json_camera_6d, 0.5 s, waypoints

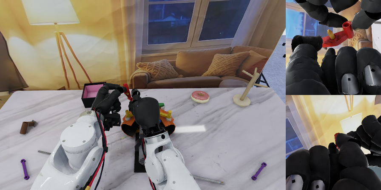R -41 14 592, -71 -31 64, -43 90 -4, 8, tips -48 -120 187, -38 -136 193, -50 -116 104, -25 -109 113, -14 -106 108. L -75 -25 584, 69 -67 28, -40 -2 92, 19, tips -17 123 206, -6 138 204, -23 116 122, -2 109 119, 11 106 111. Camera 703, -2 -71 -70
{"right": {"position": [-0.041, 0.014, 0.592], "rotation": [0.561, 0.300, 0.771, -0.432, 0.901, -0.036], "gripper": 0.008, "thumb": [-0.048, -0.120, 0.187], "index": [-0.038, -0.136, 0.193], "middle": [-0.050, -0.116, 0.104], "ring": [-0.025, -0.109, 0.113], "little": [-0.014, -0.106, 0.108]}, "left": {"position": [-0.075, -0.025, 0.584], "rotation": [0.610, 0.741, 0.280, -0.397, -0.020, 0.918], "gripper": 0.019, "thumb": [-0.017, 0.123, 0.206], "index": [-0.006, 0.138, 0.204], "middle": [-0.023, 0.116, 0.122], "ring": [-0.002, 0.109, 0.119], "little": [0.011, 0.106, 0.111]}}

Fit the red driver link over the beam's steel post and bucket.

{"right": {"position": [-0.035, 0.008, 0.602], "rotation": [0.612, 0.281, 0.739, -0.306, 0.946, -0.106], "gripper": 0.000, "thumb": [-0.048, -0.120, 0.187], "index": [-0.039, -0.136, 0.193], "middle": [-0.050, -0.116, 0.104], "ring": [-0.025, -0.109, 0.113], "little": [-0.014, -0.106, 0.108]}, "left": {"position": [-0.104, -0.026, 0.573], "rotation": [0.507, 0.812, 0.289, -0.351, -0.112, 0.930], "gripper": 0.045, "thumb": [-0.027, 0.112, 0.211], "index": [-0.014, 0.155, 0.213], "middle": [-0.023, 0.116, 0.122], "ring": [-0.002, 0.109, 0.119], "little": [0.011, 0.106, 0.111]}}
